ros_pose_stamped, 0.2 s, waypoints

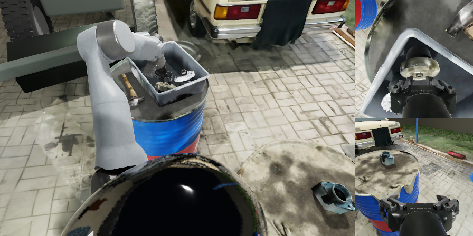R 297 -474 168, 77 30 -57, 36 -93 -1, 102. L 445 746 97, 34 20 -92, -51 86 0, 36. Camera -20 -39 866, 37 54 -75, 83 -56 0
right_pose: {position: {x: 0.2969, y: -0.4738, z: 0.1681}, orientation: {x: -0.872, y: -0.158, z: -0.455, w: 0.087}}
right_gripper: {position: 0.1018}
left_pose: {position: {x: 0.4453, y: 0.7462, z: 0.0971}, orientation: {x: -0.257, y: 0.945, z: 0.054, w: 0.195}}
left_gripper: {position: 0.0363}

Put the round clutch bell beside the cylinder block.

left_pose: {position: {x: 0.4409, y: 0.7435, z: 0.0942}, orientation: {x: -0.257, y: 0.946, z: 0.050, w: 0.190}}
left_gripper: {position: 0.0264}
